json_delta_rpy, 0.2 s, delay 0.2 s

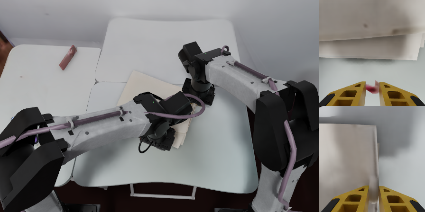R 372 -122 63, 13 -4 -99, -33 -94 0, 9. L 229 1 58, 12 -5 -99, -36 -93 1, 13. Camera -1 -7 713, 48 1 -88, 3 -100 0

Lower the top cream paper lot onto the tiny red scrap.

{"right": {"position": {"x": 0.5, "y": 0.1, "z": -0.5}, "rotation": {"roll": 0.0, "pitch": -0.1, "yaw": 0.1}, "grip": 0.03}, "left": {"position": {"x": 0.8, "y": -2.7, "z": -0.7}, "grip": 0.08}}
